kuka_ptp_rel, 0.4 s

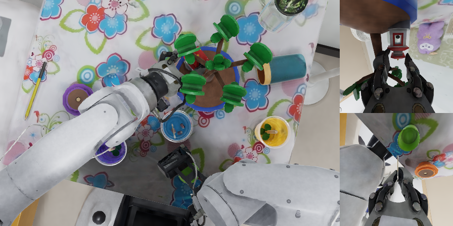R joints -4 -62 -23 -122 9 42 61, 155 -51 108, -25 6 -97, 74 -63 -23, 2. L joints 76 -65 -51 -97 -113 0 15, 464 38 124, 73 -58 -38, 62 78 0, 36. Camera 281 65 849, 6 0 -100, 24 -97 2

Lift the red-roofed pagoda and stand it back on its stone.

R: PTP_REL {A1 1.48, A2 3.21, A3 -0.71, A4 -1.73, A5 -1.35, A6 -3.43, A7 -0.43}
R: GRIP(0.0)
L: PTP_REL {A1 0.08, A2 0.53, A3 -0.24, A4 -0.63, A5 -0.38, A6 0.04, A7 0.33}
L: GRIP(27.2)
